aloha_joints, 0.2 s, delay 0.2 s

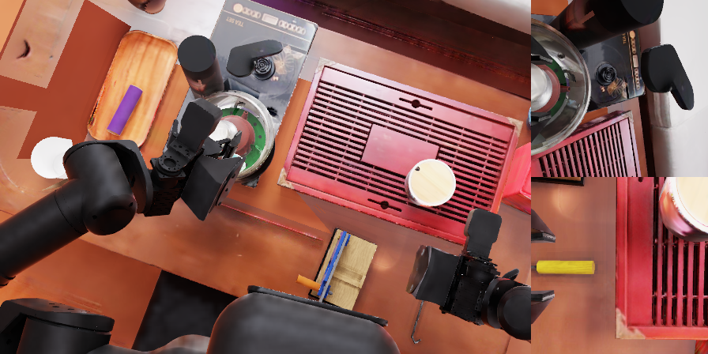R joints -44 -76 102 -123 -116 11 -51, 221 -288 87, 10 -2 -99, -11 -99 1, 45. L joints 5 54 -27 -130 69 43 37, 386 165 192, 66 -25 -71, -35 -94 0, 48. Camera 156 37 1252, 15 3 -99, 21 -98 0
[0.087, 0.937, -0.477, -2.275, 1.204, 0.749, 0.651, 0.46, -0.765, -1.328, 1.776, -2.152, -2.032, 0.198, -0.883, 0.43]

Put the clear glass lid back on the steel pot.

[0.055, 0.894, -0.515, -2.231, 1.159, 0.749, 0.638, 0.05, -0.765, -1.328, 1.776, -2.152, -2.032, 0.198, -0.883, 0.43]
